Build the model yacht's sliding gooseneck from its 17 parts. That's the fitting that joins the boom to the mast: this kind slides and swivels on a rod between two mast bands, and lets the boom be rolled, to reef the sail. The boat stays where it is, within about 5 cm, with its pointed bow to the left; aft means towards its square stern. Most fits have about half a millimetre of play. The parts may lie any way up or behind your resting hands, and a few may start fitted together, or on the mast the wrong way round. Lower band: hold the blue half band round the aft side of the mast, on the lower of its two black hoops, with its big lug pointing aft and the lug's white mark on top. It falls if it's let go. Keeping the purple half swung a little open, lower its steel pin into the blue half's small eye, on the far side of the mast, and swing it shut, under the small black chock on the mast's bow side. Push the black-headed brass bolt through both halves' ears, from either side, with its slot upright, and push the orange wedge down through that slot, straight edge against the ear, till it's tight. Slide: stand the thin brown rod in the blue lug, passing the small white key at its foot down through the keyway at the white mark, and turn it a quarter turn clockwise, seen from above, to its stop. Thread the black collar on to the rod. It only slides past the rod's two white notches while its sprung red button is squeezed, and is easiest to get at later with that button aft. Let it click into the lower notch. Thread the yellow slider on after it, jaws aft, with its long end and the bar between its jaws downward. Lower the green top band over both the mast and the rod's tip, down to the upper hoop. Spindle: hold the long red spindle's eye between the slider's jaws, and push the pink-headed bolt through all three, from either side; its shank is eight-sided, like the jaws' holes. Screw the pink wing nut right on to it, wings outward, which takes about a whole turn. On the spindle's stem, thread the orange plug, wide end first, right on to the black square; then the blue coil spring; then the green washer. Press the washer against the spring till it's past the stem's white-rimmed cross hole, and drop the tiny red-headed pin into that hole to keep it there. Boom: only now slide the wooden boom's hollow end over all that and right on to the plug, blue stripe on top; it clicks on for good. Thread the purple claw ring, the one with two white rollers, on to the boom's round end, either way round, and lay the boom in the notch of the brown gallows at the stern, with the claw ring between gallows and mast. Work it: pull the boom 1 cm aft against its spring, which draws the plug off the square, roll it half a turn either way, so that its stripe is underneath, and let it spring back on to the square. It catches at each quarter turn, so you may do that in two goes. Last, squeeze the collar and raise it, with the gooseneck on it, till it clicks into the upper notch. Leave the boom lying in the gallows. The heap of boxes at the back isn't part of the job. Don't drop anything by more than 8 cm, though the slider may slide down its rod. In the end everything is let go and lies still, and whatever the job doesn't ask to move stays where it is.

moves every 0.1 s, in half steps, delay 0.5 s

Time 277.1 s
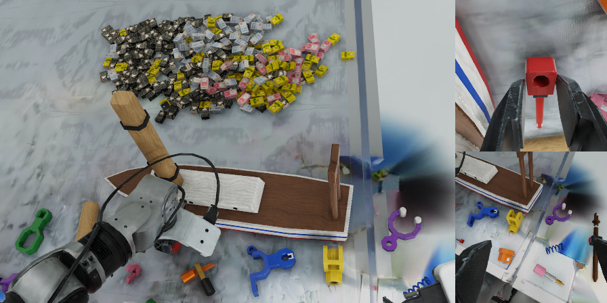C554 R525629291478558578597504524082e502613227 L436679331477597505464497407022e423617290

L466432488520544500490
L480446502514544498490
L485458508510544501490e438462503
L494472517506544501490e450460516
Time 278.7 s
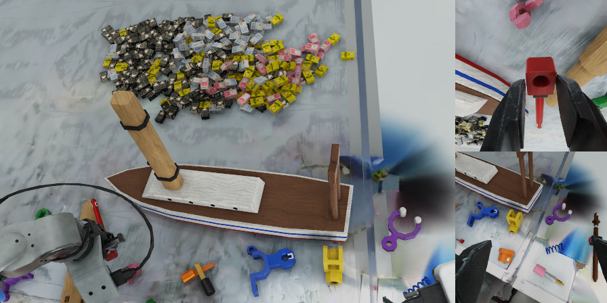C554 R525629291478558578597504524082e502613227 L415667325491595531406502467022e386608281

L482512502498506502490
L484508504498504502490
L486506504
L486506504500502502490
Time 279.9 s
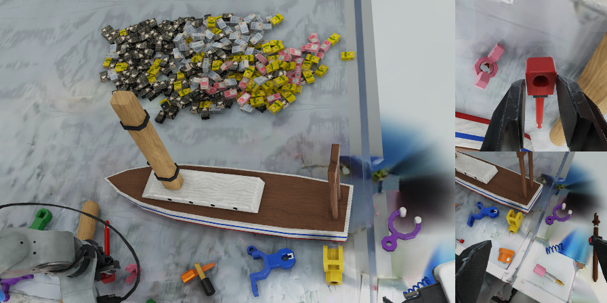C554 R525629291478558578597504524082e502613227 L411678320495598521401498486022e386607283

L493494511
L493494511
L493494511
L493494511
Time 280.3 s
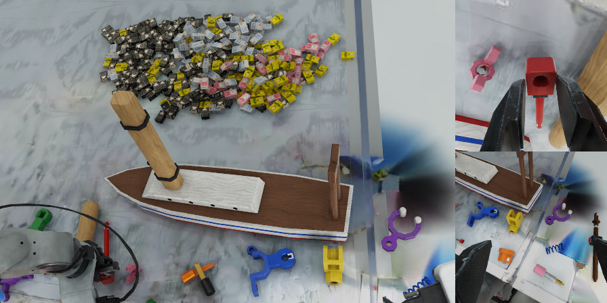C554 R525629291478558578597504524082e502613227 L410678320495598521401498486022e386607283

L493494511
L495496509
L497496506
L498498504
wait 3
L500502504500502500490
L500506504502504500490
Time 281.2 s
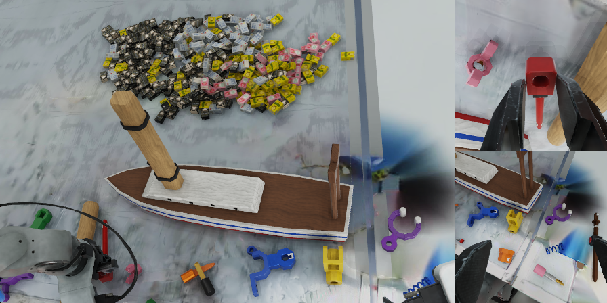C554 R525629291478558578597504524082e502613227 L410678321495598521401498486022e386607283

L500512502500506498490
L502514500500506498490
L500514498
L502512498
L502510498
L502510498
L500510498
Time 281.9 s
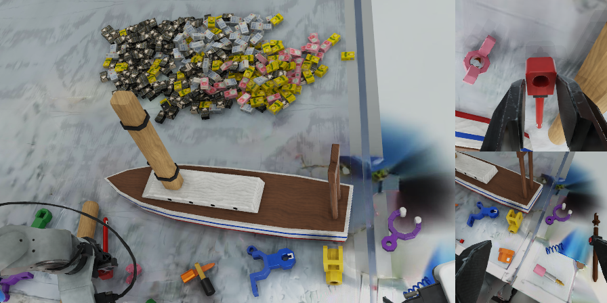C554 R525629291478558578597504524082e502613227 L409678322496597523401499487022e386607283

L500510498
L500508498
L500500500
L500500500
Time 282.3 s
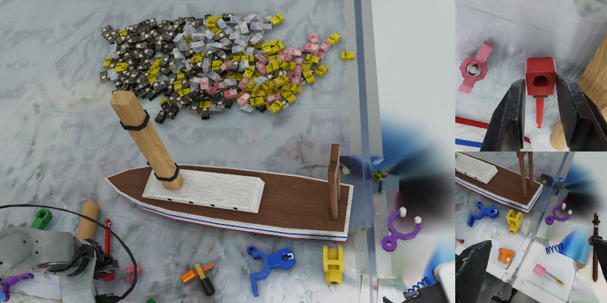C554 R525629291478558578597504524082e502613227 L409680322496597522401499488022e387608284

hold
hold
hold
L500502498500500500515
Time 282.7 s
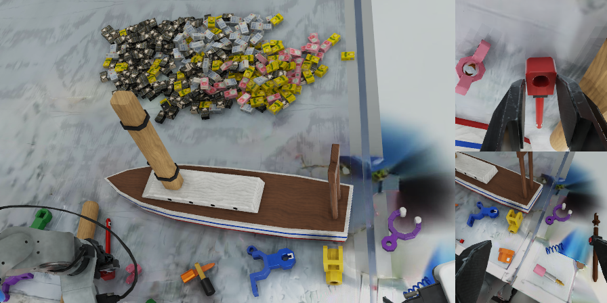C554 R525629291478558578597504524082e502613227 L409681323497597523401499488022e387608284

L502502498500500500515
L502500498502500500513
hold
hold
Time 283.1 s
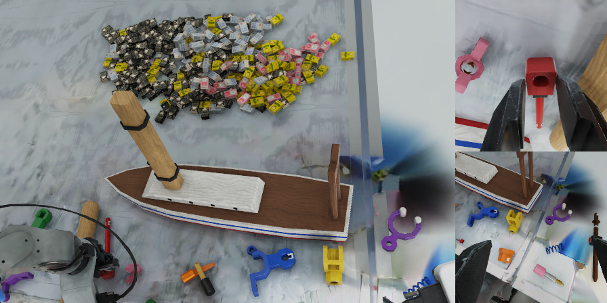C554 R525629291478558578597504524082e502613227 L409681323496597523401499488022e387608284

hold
hold
hold
hold
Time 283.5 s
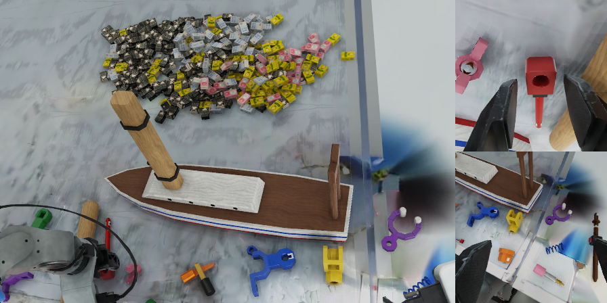C554 R525629291478558578597504524082e502613227 L409681323496597523401499488035e387608284

hold
hold
L500480496
L499460490500500496500
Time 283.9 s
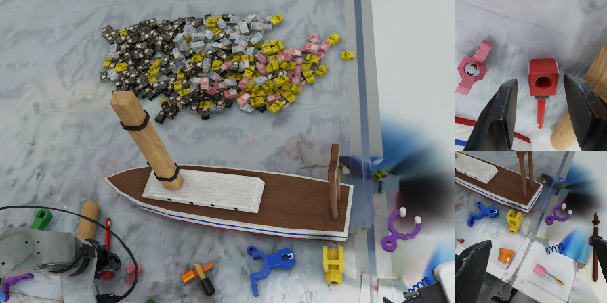C554 R525629291478558578597504524082e502613227 L410681323497597523401500488035e387608284

L515442490501496494500
L535436492501494490500
L564426498501488488500
L575418503501484488500
L589434502496480486500
L591452501496480486500
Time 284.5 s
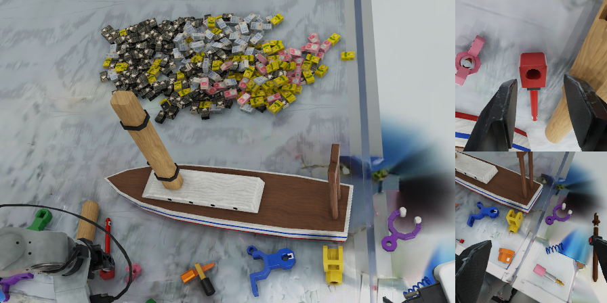C554 R525629291478558578597504524082e502613227 L408677322495597524401498488035e385606283

L580468499495482489500
L574488495493482491500
L577504491489482491500
L575514487489482493500
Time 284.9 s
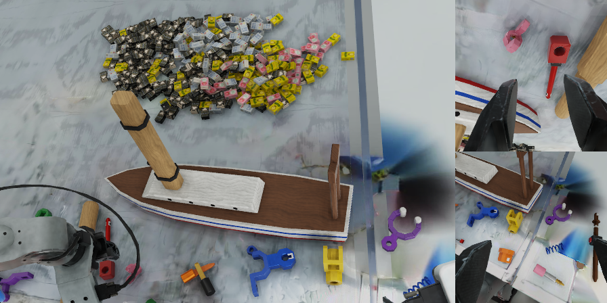C554 R525629291478558578597504524082e502613227 L417665321498597524402502482035e384605283

L567526484488484497500
L562532481488486499500e552516518
L558532481488488499500e551510520
L538524483490492501500
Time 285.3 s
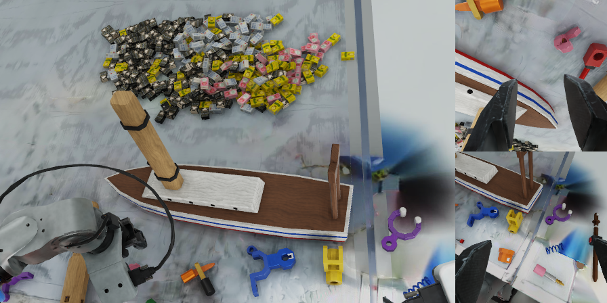C554 R525629291478558578597504524082e502613227 L432661321502598520405508471035e391610286

L536520478488494501500
L532516480490496501500
L534512480492498501500
L528510485494498501500
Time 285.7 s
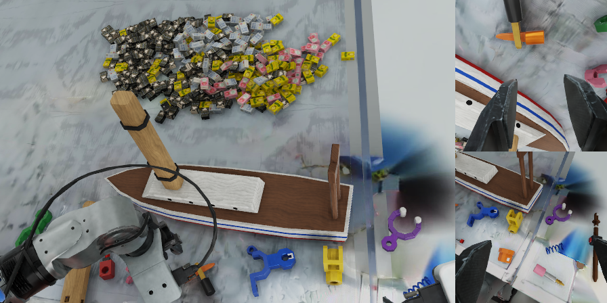C554 R525629291478558578597504524082e502613227 L444665318503599514408508462035e401615288

L525508487494498501500e518494514
L521506491e514492516
L519506488
L516506486494500499500
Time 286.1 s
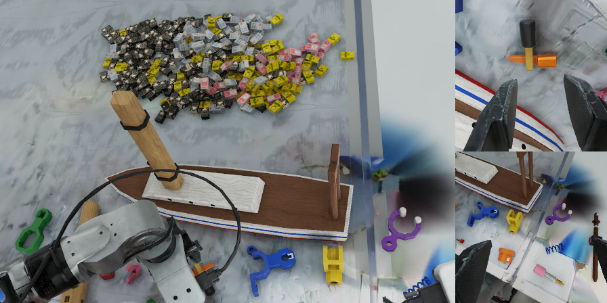C554 R525629291478558578597504524082e502613227 L449668314501600508409504458035e407616289

L519502490
L519502492
L519502492498500498500
L517500494e510492515
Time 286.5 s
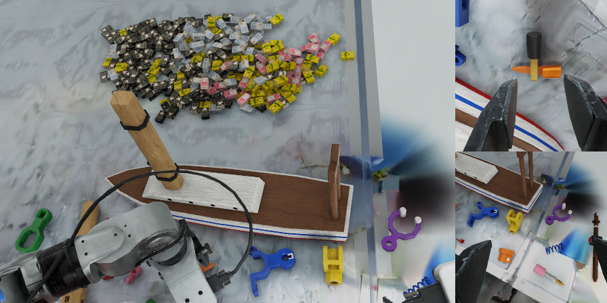C554 R525629291478558578597504524082e502613227 L452670313499600506410502456035e409616290

L514498498e506490515
L511500495
L509500493
L510498497
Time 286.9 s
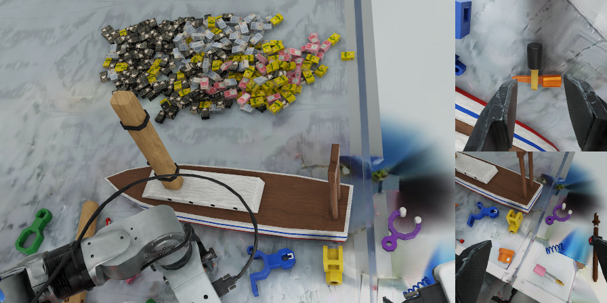C554 R525629291478558578597504524082e502613227 L453671311499600503411501455035e411616291

L510496497
L510496497
L510496497
L510496499
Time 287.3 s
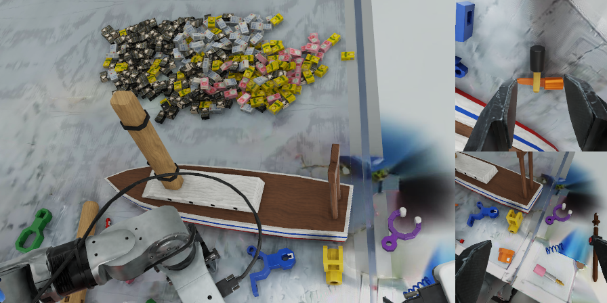C554 R525629291478558578597504524082e502613227 L454671311499600503411500455035e411615292

L510496499
L508498499
L508498499
L506498499
L506498499
L508498499
L508498499
L506498499
L506498499
L506498499
L506498499
L506498499
L506498499
L506498499
L504498500
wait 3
L502502500
L502506500498502500500
L500510500
L498514500
L498514500
L498514500
L498514498e503492510
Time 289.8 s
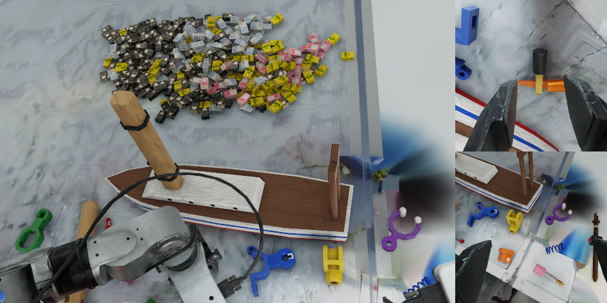C554 R525629291478558578597504524082e502613227 L455671311500600503411501455035e412615292

L498514498498502502500e503492510
L498514496
L494516499
L498514500
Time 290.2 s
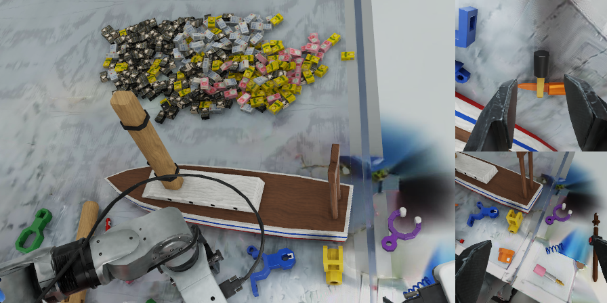C554 R525629291478558578597504524082e502613227 L455673311500600502410501455035e412615292

L498514498
L498514498
L498510498
L498512498
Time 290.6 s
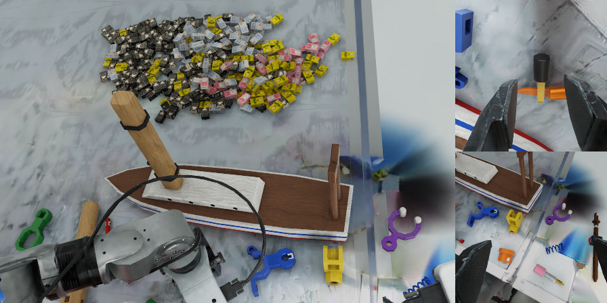C554 R525629291478558578597504524082e502613227 L455675311499600502410500456035e413614293

L498512498
L498514496
L496516496
L496514498
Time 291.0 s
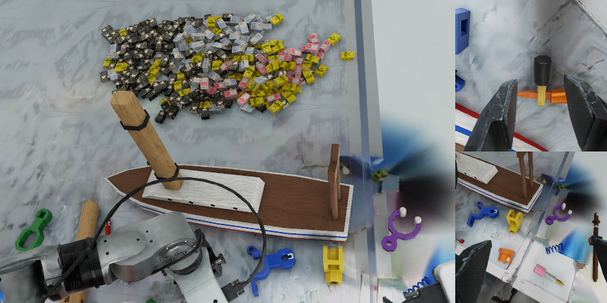C554 R525629291478558578597504524082e502613227 L455676311499600502410500456035e414615293

L496512498
L498512498
L498514498
L498516498
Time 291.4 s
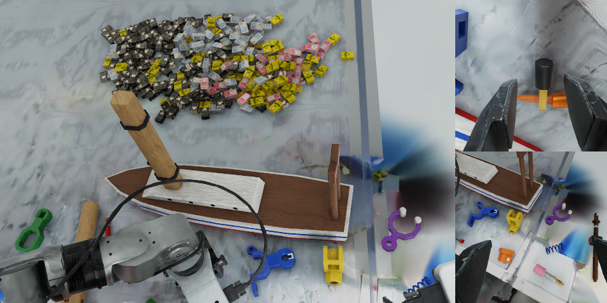C554 R525629291478558578597504524082e502613227 L455678311500600502410500456035e414615293

L496514498
L496510496
L496506498
L496504498
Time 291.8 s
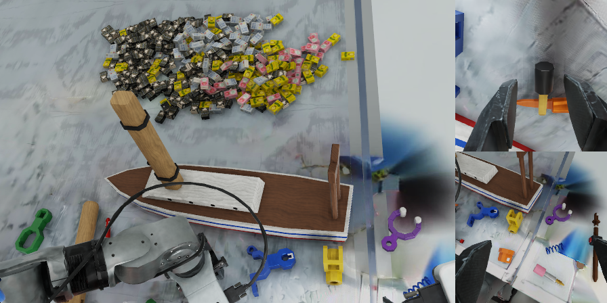C554 R525629291478558578597504524082e502613227 L455680311500600502410501456035e415615293

L496504498
L496502498
L496502498
L496502498
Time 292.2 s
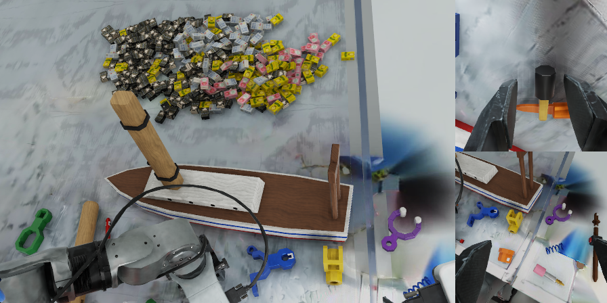C554 R525629291478558578597504524082e502613227 L455681311500600502410500456035e416615292

L498502498
L498502498
L498502498
hold
L498502498
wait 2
L498502500498500500464
L498502500498500500464
L498502500498500500478
L498500502500500500485
L498500500500498500485
L498500500500498500485
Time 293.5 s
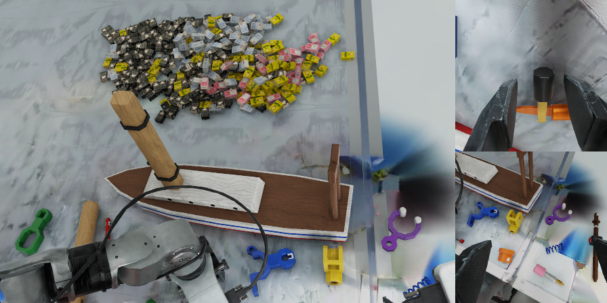C554 R525629291478558578597504524082e502613227 L455681311499600502410500456029e416615292

hold
hold
hold
hold
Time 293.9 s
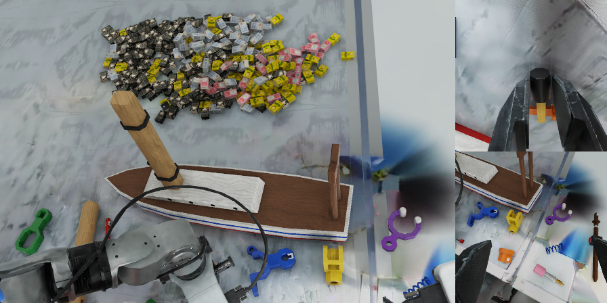C554 R525629291478558578597504524082e502613227 L455681311499600501410500457016e416615292

L504502502
L506502503
L507504505
L509502505
L511502507
L511502505
L511502505
L508502503
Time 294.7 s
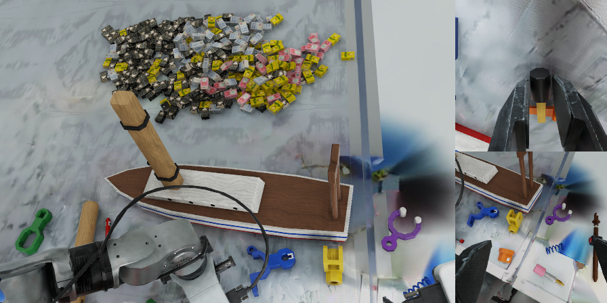C554 R525629291478558578597504524082e502613227 L455681311499600501410500456016e416615292

L510502503
L510502503
L513502505
L513502505
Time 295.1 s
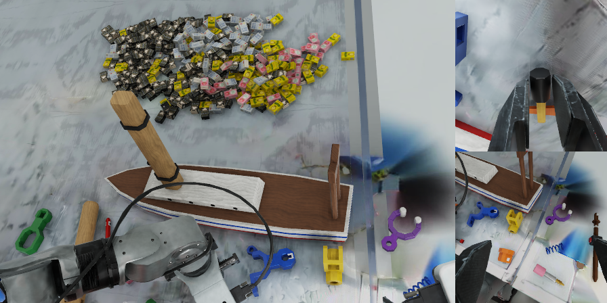C554 R525629291478558578597504524082e502613227 L457681312499600502410499456016e418615293

L510502503
L508502503
L510502503
L512502503
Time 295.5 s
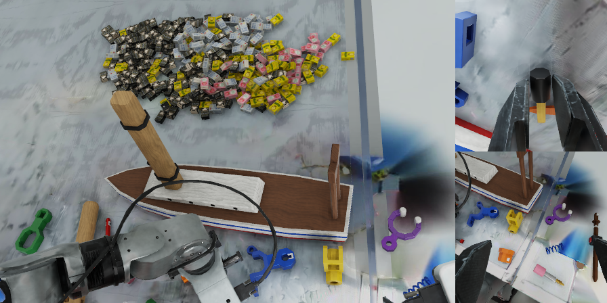C554 R525629291478558578597504524082e502613227 L458681313499600502410499456016e420615293

L512502503
L510502503
L510502503
L510502503
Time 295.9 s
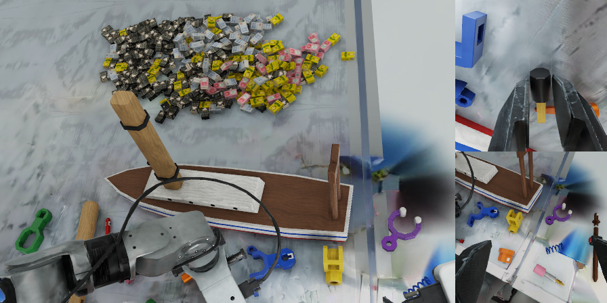C554 R525629291478558578597504524082e502613227 L460681313499600502410499456016e422614294

L512502503
L512502503
L510502501
L506502501
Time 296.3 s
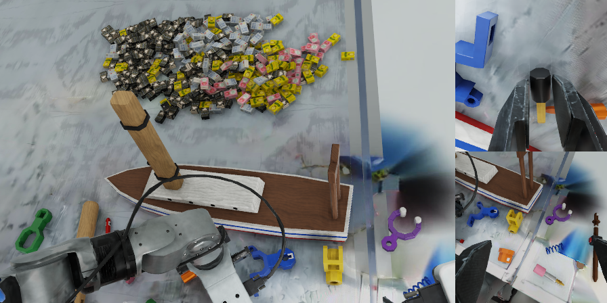C554 R525629291478558578597504524082e502613227 L461681314498600502410499456016e424614294

L504502500
hold
hold
hold
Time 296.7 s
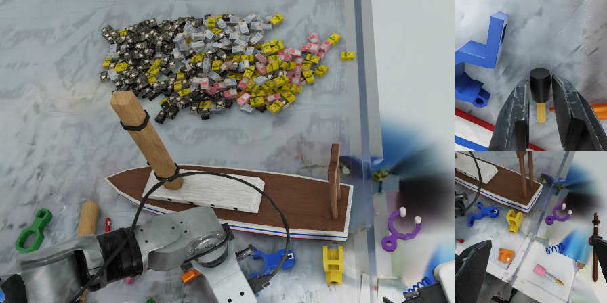C554 R525629291478558578597504524082e502613227 L463681315499600502410499456016e426613294

L498478498498504500490
L494456499
L473436497498522500490
L457432497500534498490
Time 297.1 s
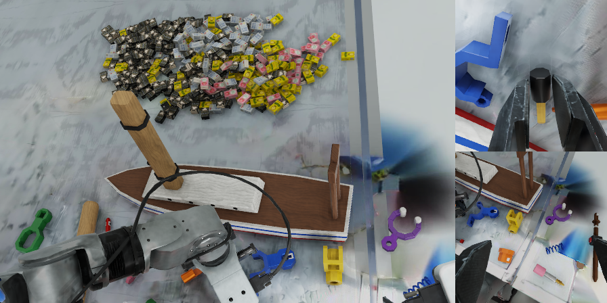C554 R525629291478558578597504524082e502613227 L463681315499600502410499456016e426613294

L439432497500546498490
L447432494498552496490
L445446498498552496490
L445460498498550496490
L443496499498550498490
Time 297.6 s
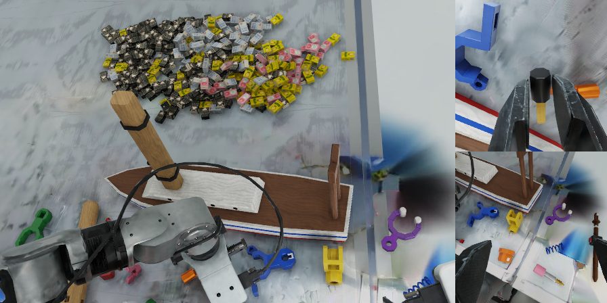C554 R525629291478558578597504524082e502613227 L458675316497600501408498461016e420612296

L448520500498546498490e471472507
L460526503498534500490
L462532506500522502490
L476534505500516500490
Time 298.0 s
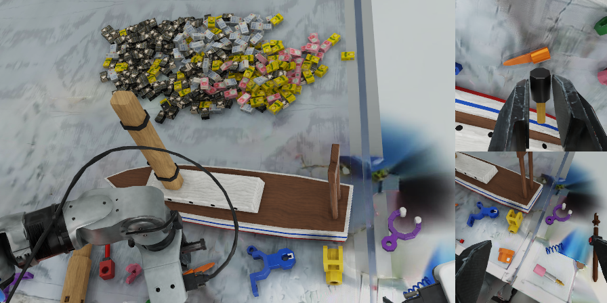C554 R525629291478558578597504524082e502613227 L446666316497600501401497488016e406607299

L477534509502512502490
L479530507500510502490
L483524506500508502490
L485520506500506502490
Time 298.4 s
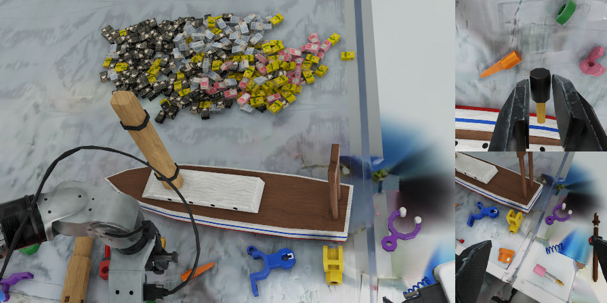C554 R525629291478558578597504524082e502613227 L438668315498600500401498512016e400602300

L487516506
L487512506500502502490
L489512505500504502490
L489510505
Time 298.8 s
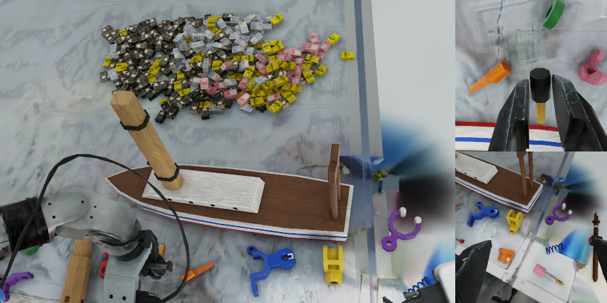C554 R525629291478558578597504524082e502613227 L435673315499600501402499520016e401603300

L489510505
L489508507500502502490
L491506507
L493504505
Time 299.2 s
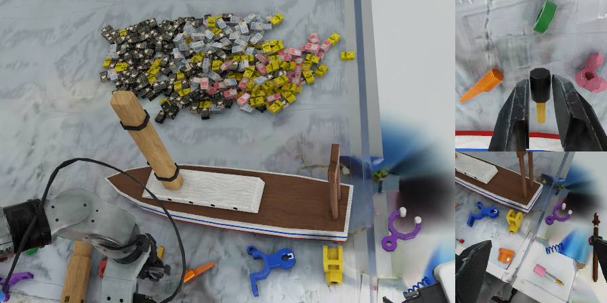C554 R525629291478558578597504524082e502613227 L433676316499600500403498523016e401603300

L495498509
L497498508
L497498508
L497498508
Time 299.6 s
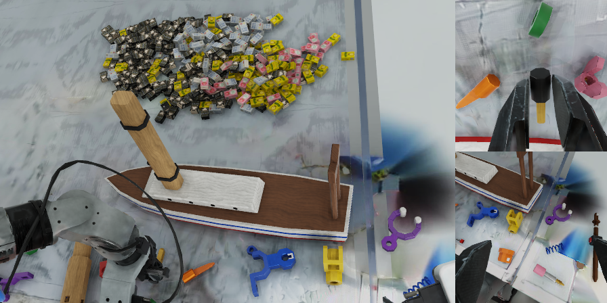C554 R525629291478558578597504524082e502613227 L433678315499600500403499525016e402604300

L495498509
L495498509
L497498506
L496498504
L496498504
L496498504
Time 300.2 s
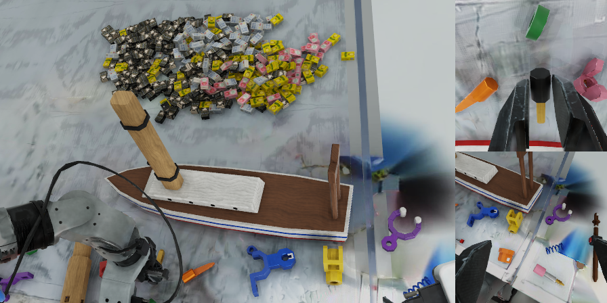C554 R525629291478558578597504524082e502613227 L432678315498600500403498525016e402604300

L498498504
L498498504
L498498504
L498498504
L498498504
L498498504
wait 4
L502504500502498498490
L504508500
L504512500504498498490
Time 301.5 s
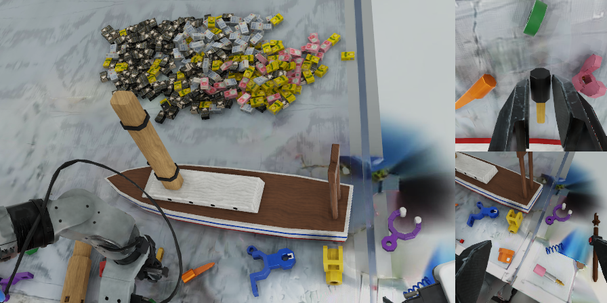C554 R525629291478558578597504524082e502613227 L432678316498600500403498525016e402604300

L504512500504498498490
L502510498
L502510498
L502510498
L502512498
L500512496
L500512496
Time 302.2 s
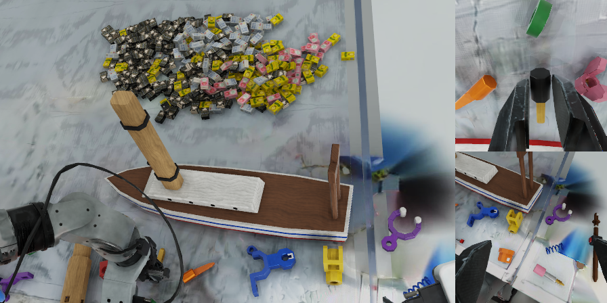C554 R525629291478558578597504524082e502613227 L433679316499600501403499524016e402604300

L500512498
L500510498
L498508496
L498506496
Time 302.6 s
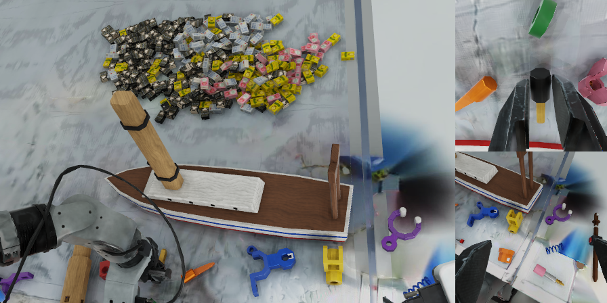C554 R525629291478558578597504524082e502613227 L433680316500600502403499523016e402605300

L500504496
L500500500
hold
hold
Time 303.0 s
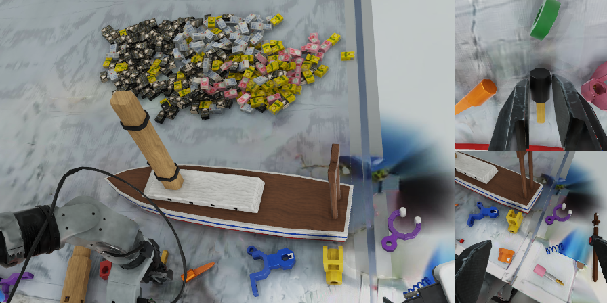C554 R525629291478558578597504524082e502613227 L433681316500600502403499523016e403605300

hold
hold
L500500500500500500516
L500500500500500500516
L500500500500500500513
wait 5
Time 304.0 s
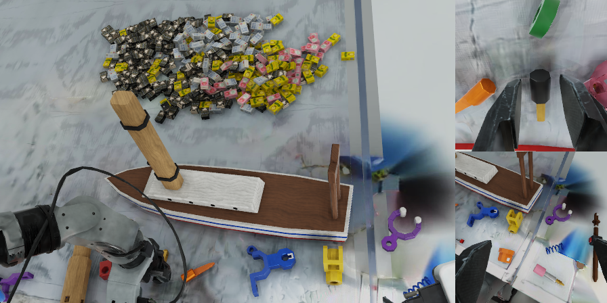C554 R525629291478558578597504524082e502613227 L433681316500600502403499523029e403605300

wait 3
R482510514491490493462 L500478502
R463520529482480488462 L500454502
R444532541476472481475 L519454490497494488500
R439538543474470481493 L539468475493486479500
R437544544473470479500e548490535 L553486468493478471500
R438548541473470479500e552490546 L554494465492472467500
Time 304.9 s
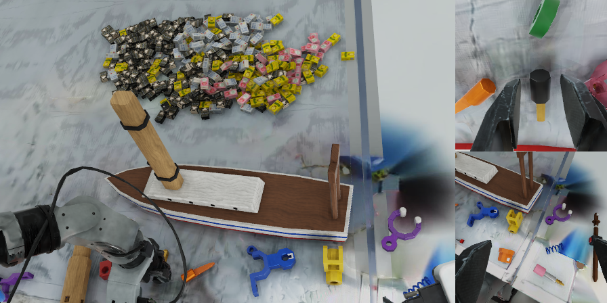C554 R525629291478558578597504525076e502613227 L433681317499600502403499523030e403605300

R455536525480480486500 L542496477495480474500
R457540525481482490500 L540494483495480474500
R457546529480480486500 L542492483495478472500
R463544529480480486500 L536494484493480475500
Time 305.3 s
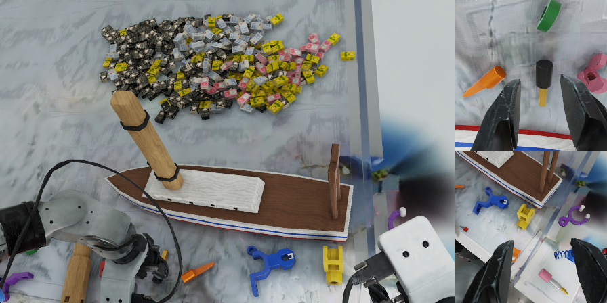C554 R516633298472570566591498540045e507612231 L435675315504600501402504519030e399603299

R462554523480482486500 L537490488495480476500
R461558525480482486500 L537490488495478474500
R461558527480482486500 L537490486493478475500
R461562525480482486500 L533486492493480475500
